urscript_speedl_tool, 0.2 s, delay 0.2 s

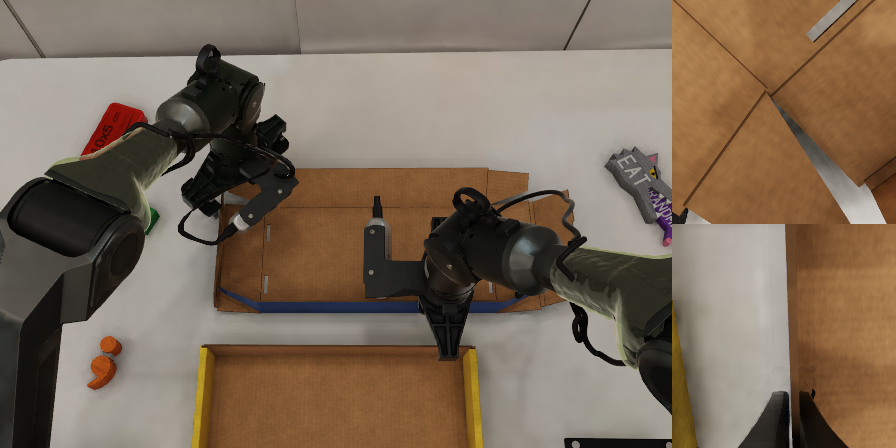R 104 812 245, -2 100 3, 0 -3 100, 3. L -151 834 417, -9 100 0, -68 -6 -73, 96. Camera 857, -2 92 40, 100 2 0

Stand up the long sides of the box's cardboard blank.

speedl(in_tool([0.000, 0.000, 0.000, -0.02, 0.00, -0.02]), a=5) # right
rq_move(255) # right
speedl(in_tool([-0.007, -0.001, 0.001, 0.02, 0.02, 0.02]), a=5) # left
rq_move(9) # left
